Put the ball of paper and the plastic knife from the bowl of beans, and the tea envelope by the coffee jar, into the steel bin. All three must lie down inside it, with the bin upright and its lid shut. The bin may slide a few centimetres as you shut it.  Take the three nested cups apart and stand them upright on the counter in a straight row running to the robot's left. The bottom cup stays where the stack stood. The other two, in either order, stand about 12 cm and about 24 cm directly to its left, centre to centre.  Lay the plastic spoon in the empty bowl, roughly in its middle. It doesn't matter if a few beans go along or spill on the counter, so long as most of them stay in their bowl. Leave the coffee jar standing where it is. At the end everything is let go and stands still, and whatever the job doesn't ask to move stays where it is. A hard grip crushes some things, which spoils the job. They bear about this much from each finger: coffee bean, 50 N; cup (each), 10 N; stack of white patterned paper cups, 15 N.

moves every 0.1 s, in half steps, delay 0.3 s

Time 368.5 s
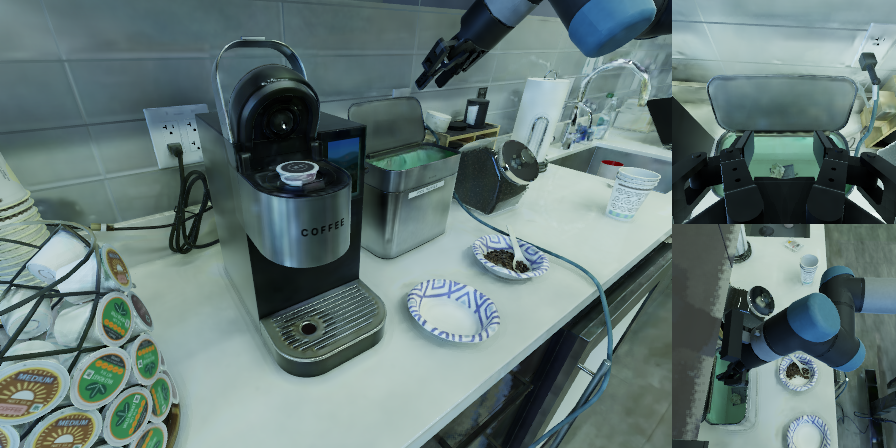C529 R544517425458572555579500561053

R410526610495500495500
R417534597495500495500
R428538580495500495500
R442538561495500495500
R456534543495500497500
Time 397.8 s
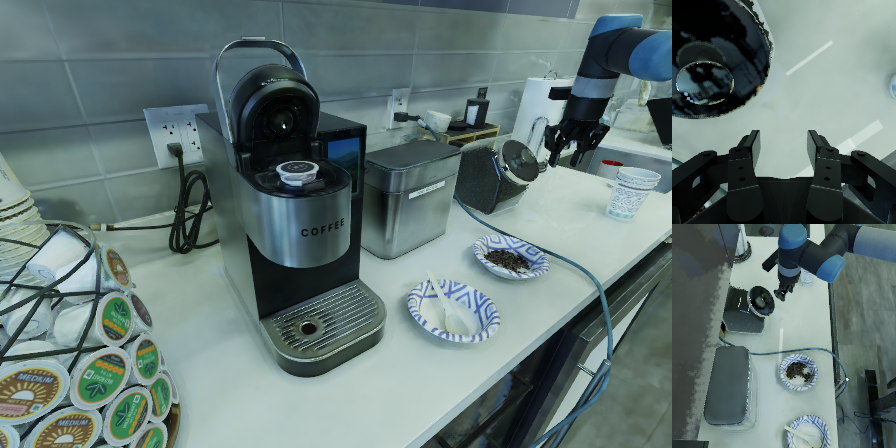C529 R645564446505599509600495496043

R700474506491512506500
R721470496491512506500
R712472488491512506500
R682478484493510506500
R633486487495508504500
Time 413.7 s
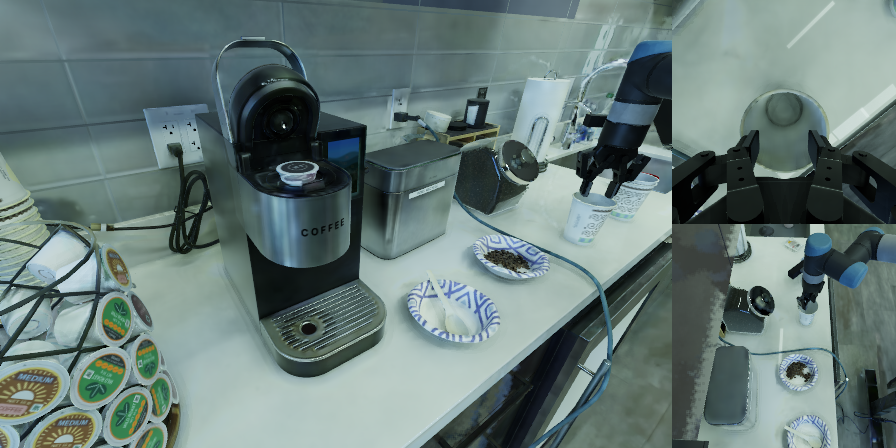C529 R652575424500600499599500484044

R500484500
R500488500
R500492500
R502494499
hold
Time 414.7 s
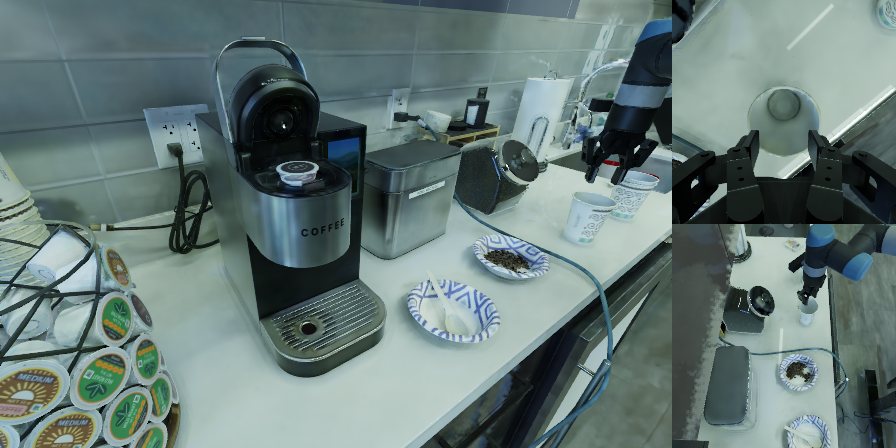C529 R652568424500600500599500484044

R499504498
R499504498
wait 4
R520500519
R570496566
R643494623
R720496670
R695498646
R733504650
R675506604
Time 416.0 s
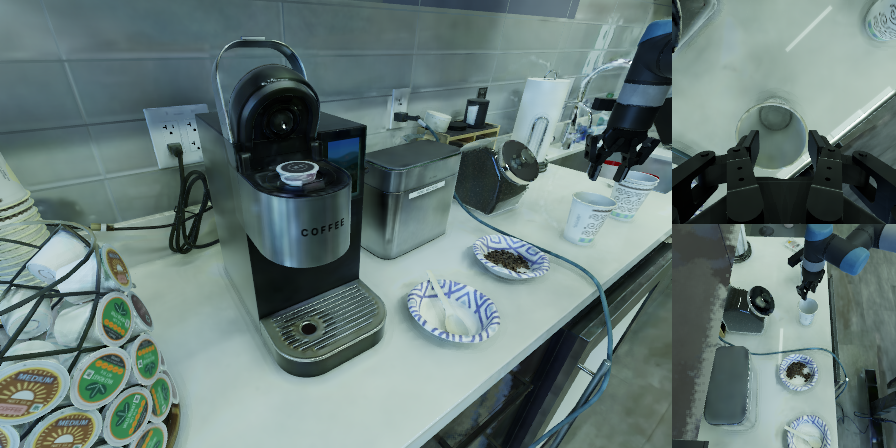C529 R659568431500600500599500484044

R690510598
R666512577
R625510555
R582508536
R546506518
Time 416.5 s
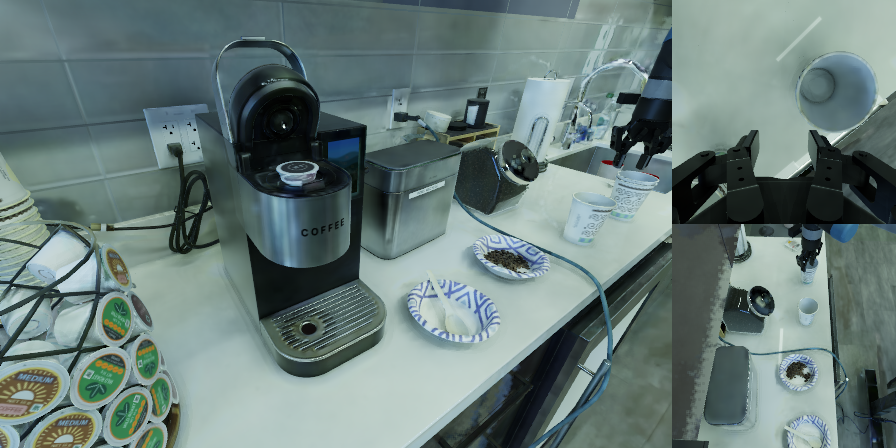C529 R689568451500600500599500484044

R523504510
R509502504
hold
R495500497
R493500496
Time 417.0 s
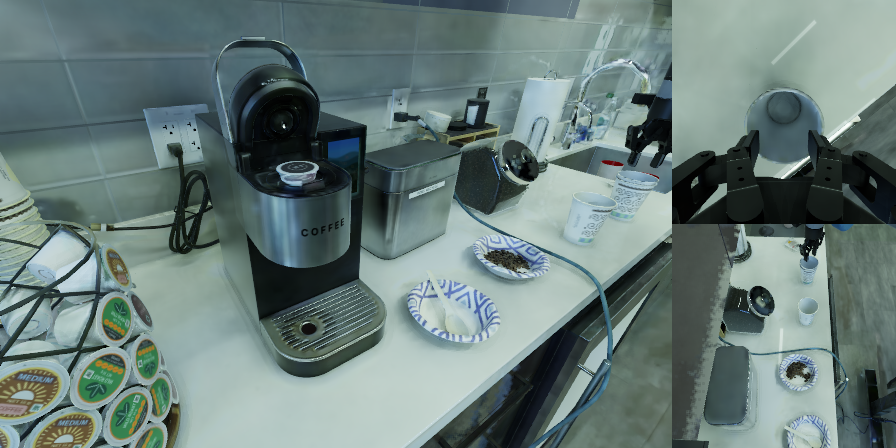C529 R703569457500600500599500484044

R493500496
R493498498
R493496498
R496494499
R498494499
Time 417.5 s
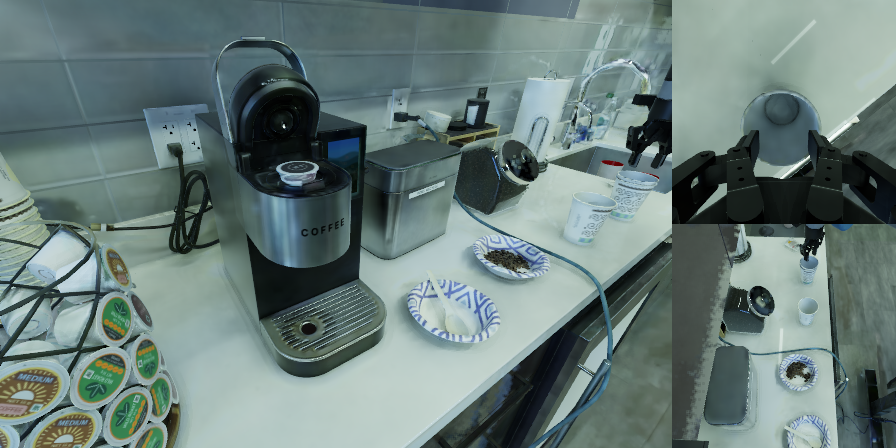C529 R703570457500600500599500484044

R498496501
hold
hold
hold
hold
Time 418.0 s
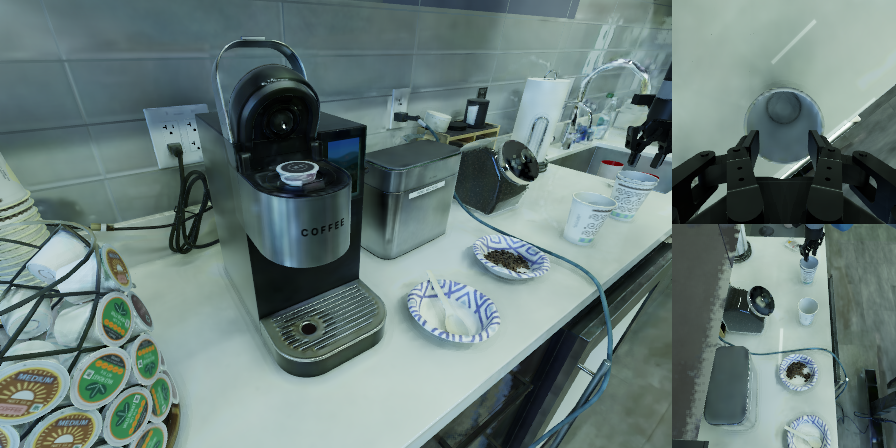C529 R702569457500600500599500484044

R502512501
R502522501
R502532499
R502540499
R502536499
R502538499
R502540499
R501536498
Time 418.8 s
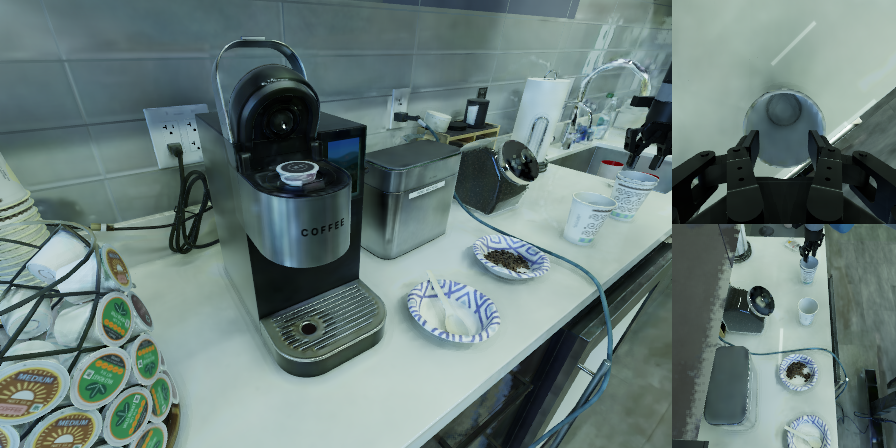C529 R702571457500600501599500484044

R501534498
R501530498
R501524498
R502520499
R502518499
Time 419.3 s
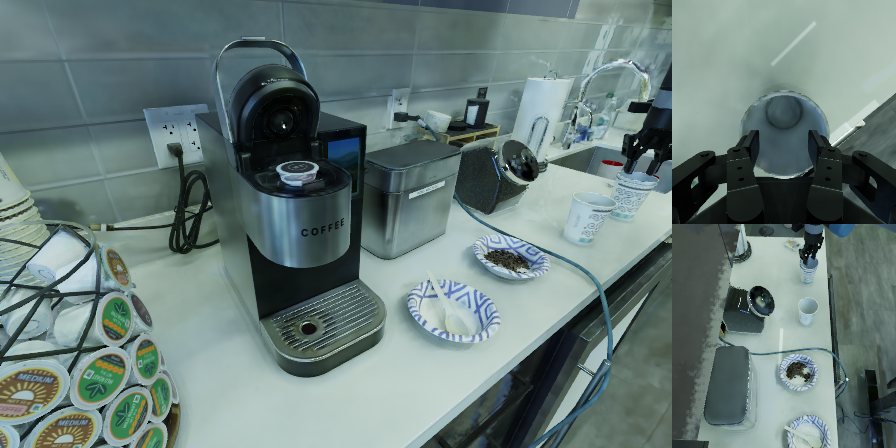C529 R702575457501600501599500484044

R502516499
R502514499
R502510499
R502506499500500500521
R500502500500500500521
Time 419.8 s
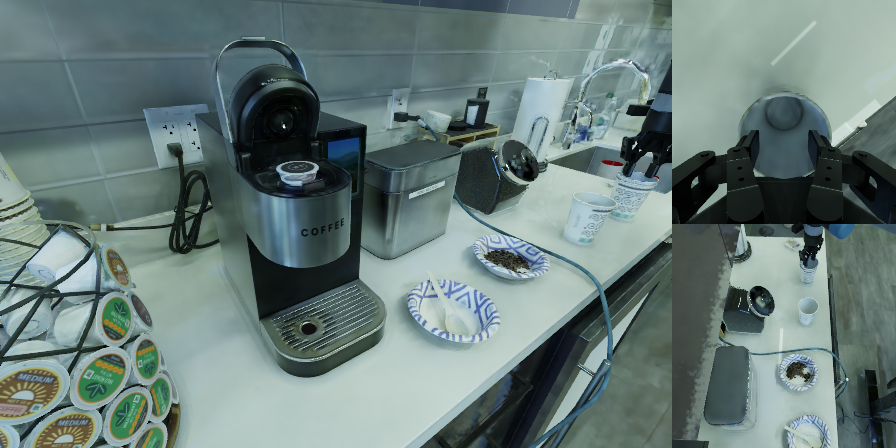C529 R702576457500600501599500484044

R500498500500500500521
R500496500500500500521
R500496500500500500512
R500496500
R500496500
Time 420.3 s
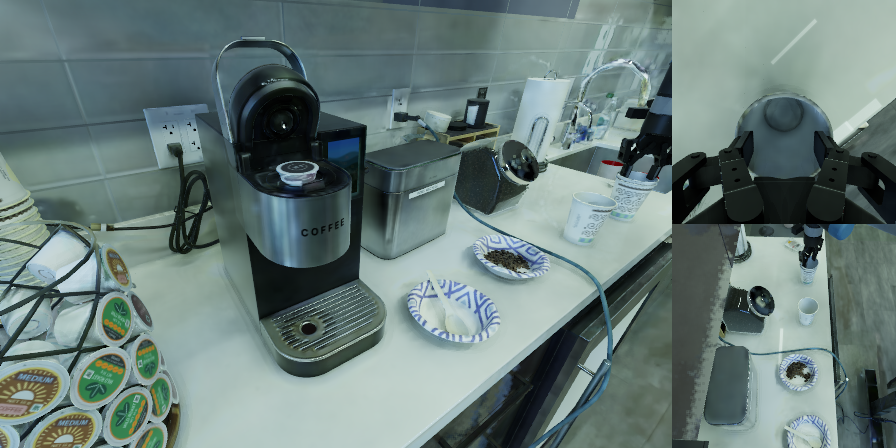C529 R702578457500600500599500484060

R500496500
R500496500
R500496500
R500496500
R501496502
R501486502
R501476502
R500468500
R500462500
R500458500
R500456500
R500464500
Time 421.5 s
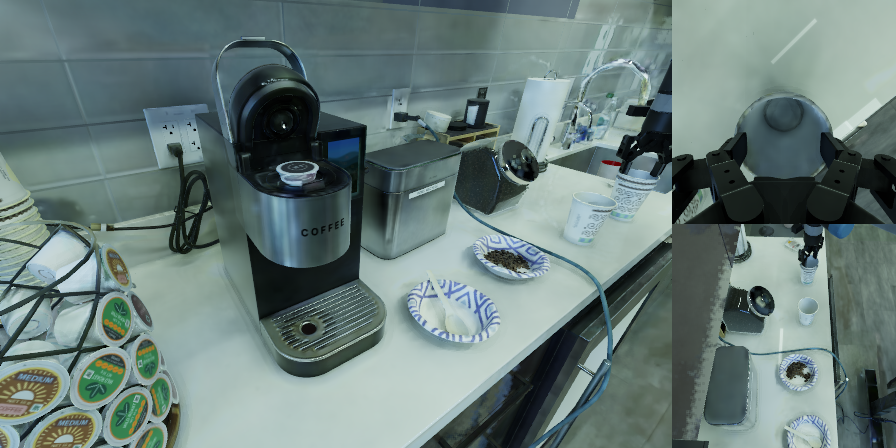C529 R702576457500600500599500484066

R500474500
R500484500
R500490500
R500494500
hold
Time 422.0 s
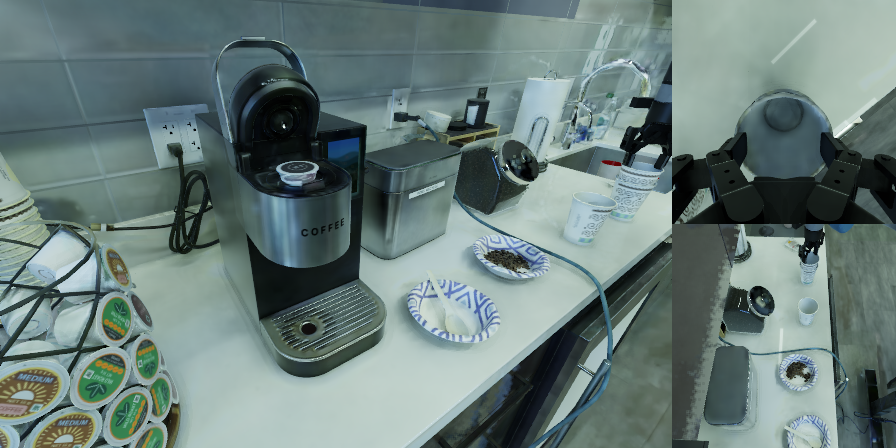C529 R702571457500600500599500484066

hold
hold
hold
hold
hold
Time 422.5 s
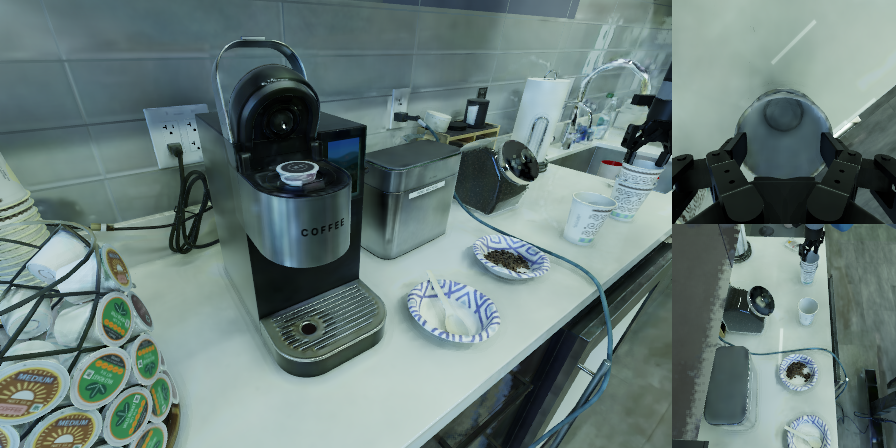C529 R702570457500600500599500484066

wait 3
R500476500
R501416504
R501356502
R499338498
R499366496
R499408496
R499446496
R499472498
R500484500
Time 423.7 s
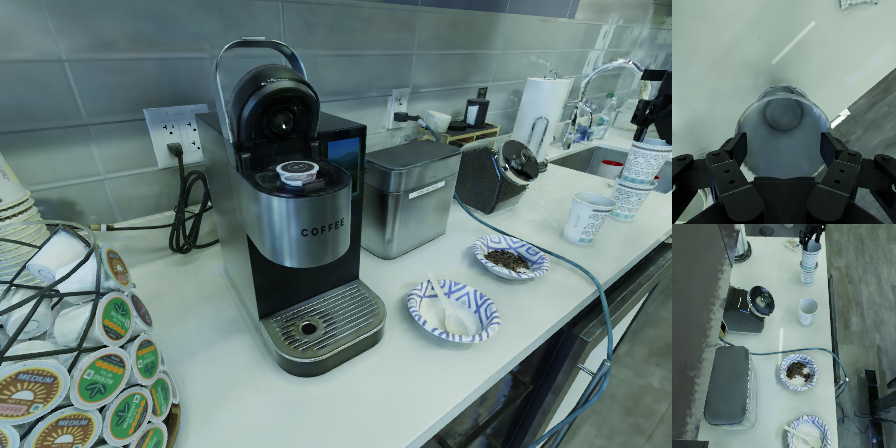C529 R702553457500600500599500484066

R500490500
R500492500
R500496500
hold
hold
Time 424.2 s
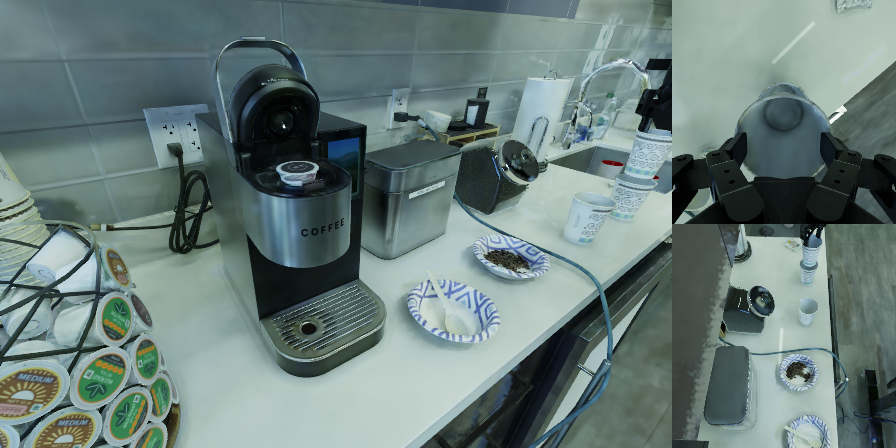C529 R702548457500600500599500484066

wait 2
R484502494
R445504473
R397506443
R354510413
R337514395
R355516402
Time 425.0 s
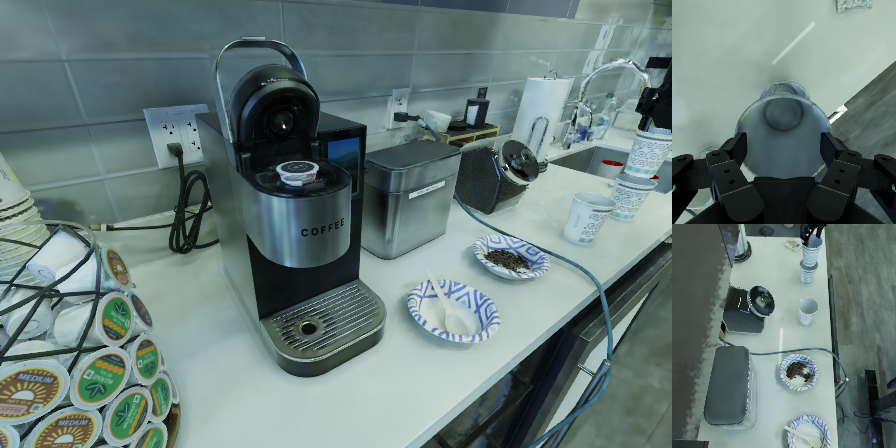C529 R700548456500600500599500484066

R395514427
R435510451
R464508473
R482506486
R490506492
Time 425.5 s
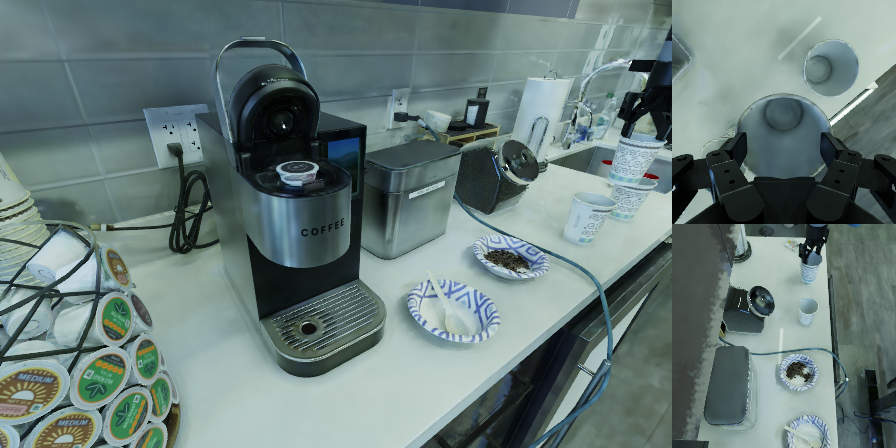C529 R681549443500600500599500484066

R493504496
R495504497
R496502499
hold
hold
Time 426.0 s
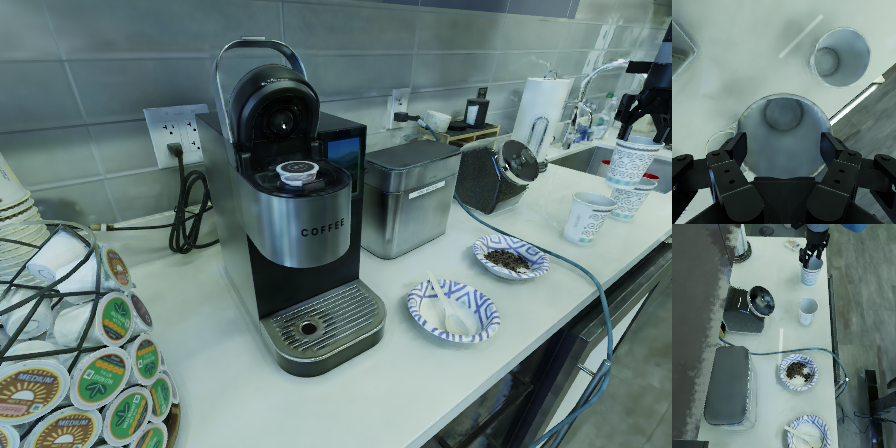C529 R677549440500600500599500484066

R502536506
R502612508
R504686505
R502706499
R501668496
R500614494
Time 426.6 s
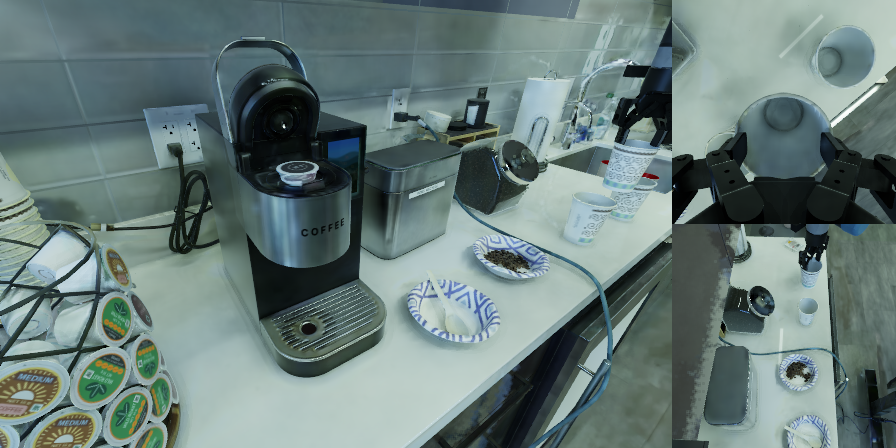C529 R677554441500600500599500484066

R501566496
R501536498
R502518499
R502506501
R502496501
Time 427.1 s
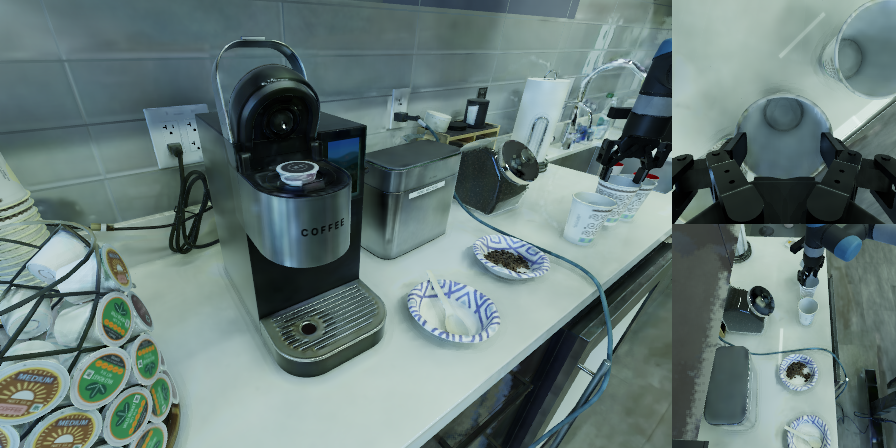C529 R677576440500600501599500484066

R502490501
R502488501
R501488502
R501490502
R501492502
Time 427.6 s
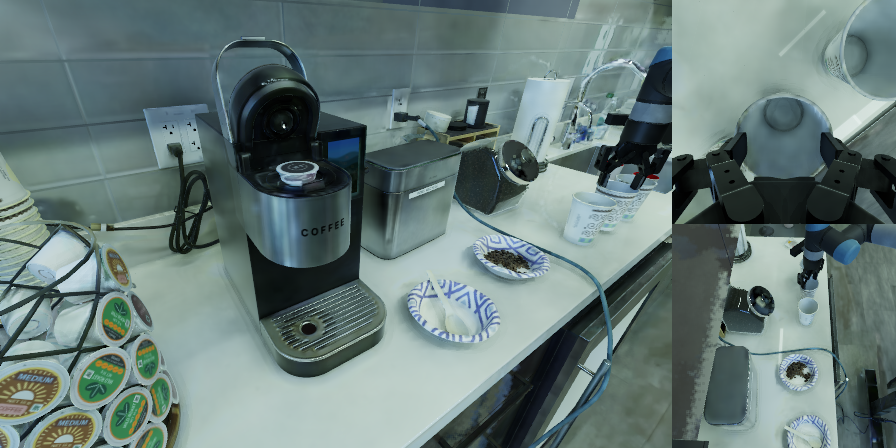C529 R677579440500600500599500484066

R501494502
hold
hold
hold
hold
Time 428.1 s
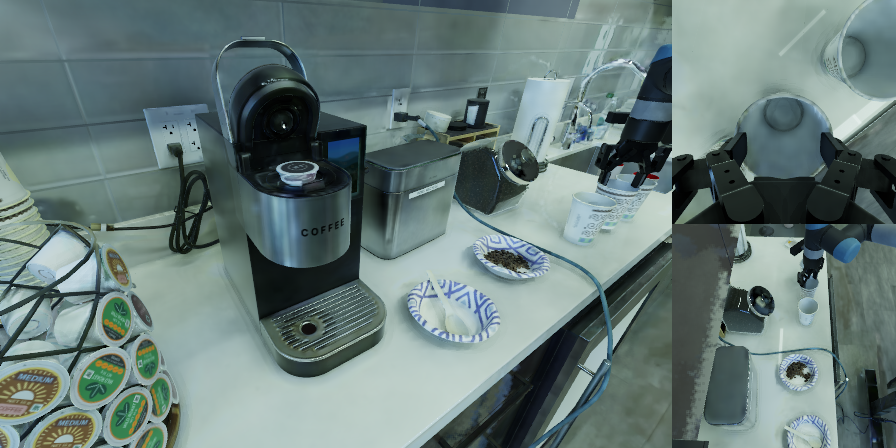C529 R677577440500600500599500484066

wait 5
R499504498
R499506498
R499508498
R499510498
R500510500
R500510500
R500512500
R500512500
R500514500
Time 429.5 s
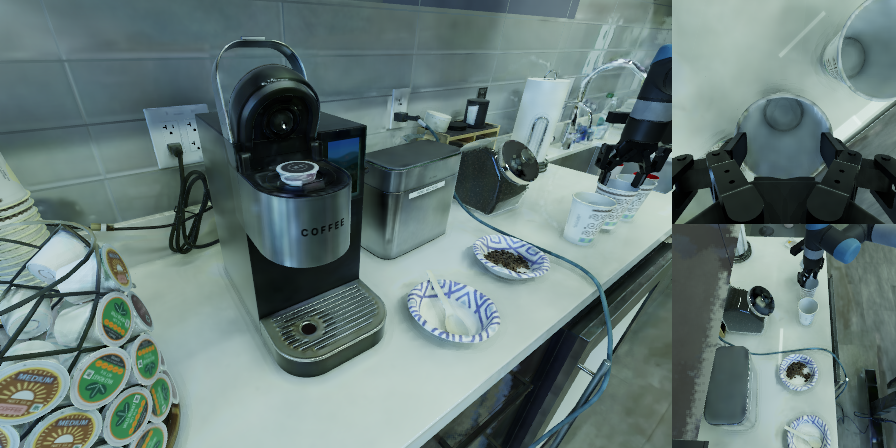C529 R677578440500600500599500484066

R500512500
R499512498
R499512498500500500479
R499510498500500500479
R500510500500500500479
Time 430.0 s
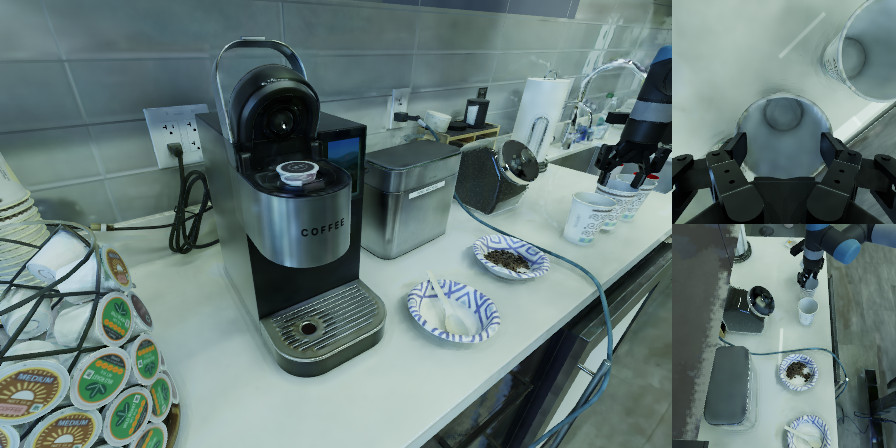C529 R677578441500600501599500484066

R500506500
R500504500498500501488
hold
hold
R500500500
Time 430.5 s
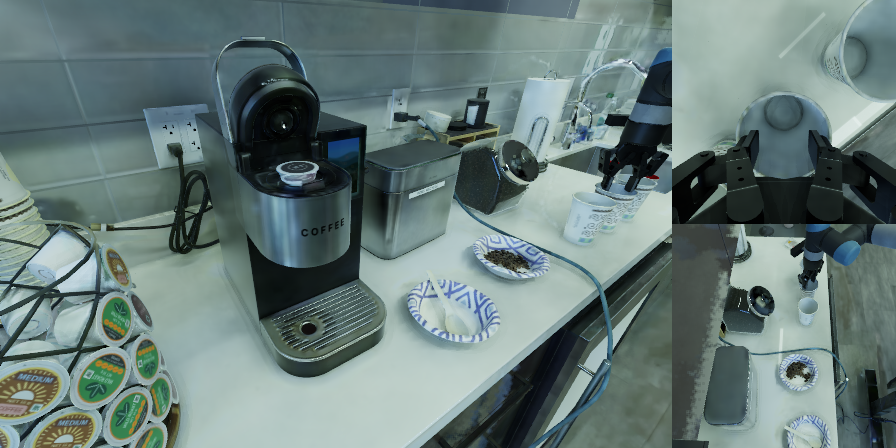C529 R677579440500600501599500484045

R500500500
hold
hold
R500488500
R501476502
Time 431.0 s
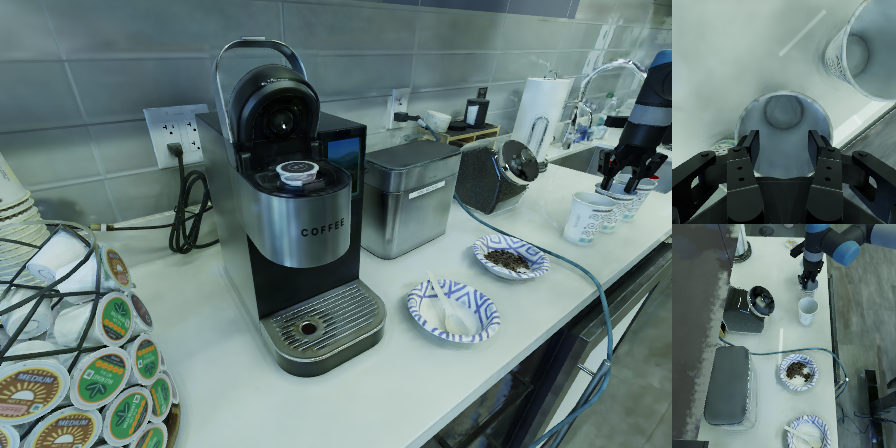C529 R677580440500600500599500484044

R501464502
R501462502
R502456499502500499540
R502450499502500499540
R503446497504500499540
R503452497504500499540
R505450495502500499531
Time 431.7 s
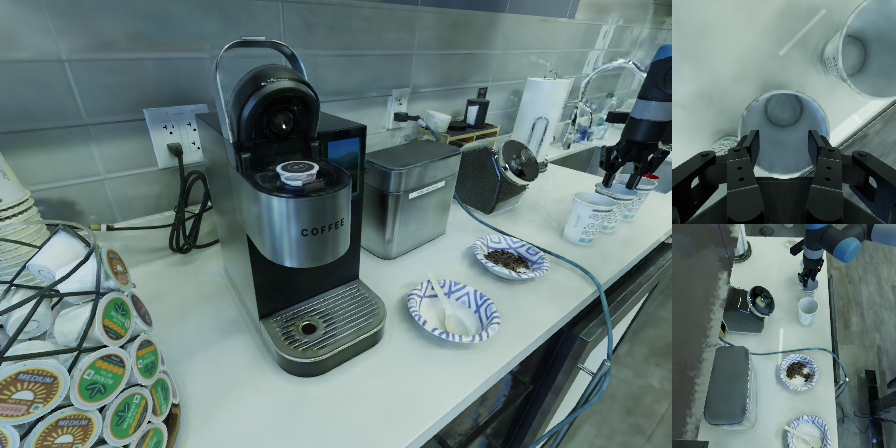C529 R677577440500600499599500484044

R506450492502500499517
R509448489
R508454490
R509452489
R509450487
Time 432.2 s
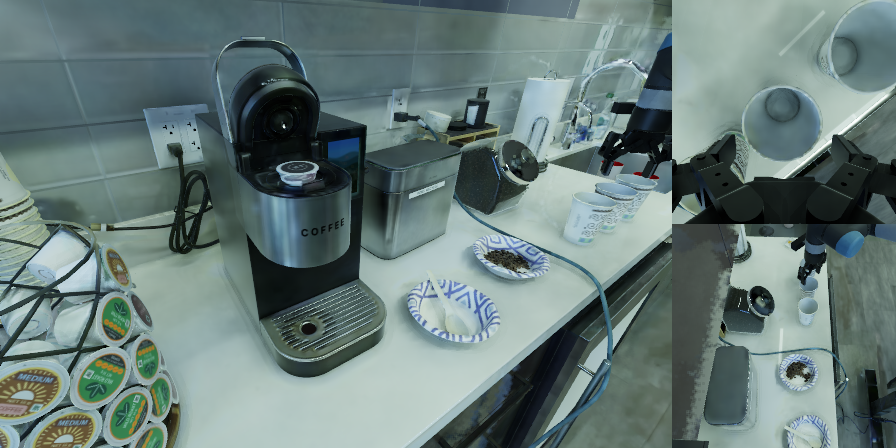C529 R678571439500600500599500484084

R509448487
R507452488
R509452487
R509450487
R510448485
